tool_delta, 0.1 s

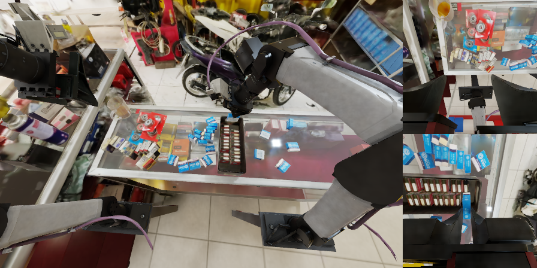R 118 407 310, -40 91 10, 5 -9 100, 15. L -334 250 242, 5 88 47, 100 -1 -8, 87. Camera 550, -2 88 48, 100 2 0

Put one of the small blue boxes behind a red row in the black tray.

R481501536502495506485 L500500500
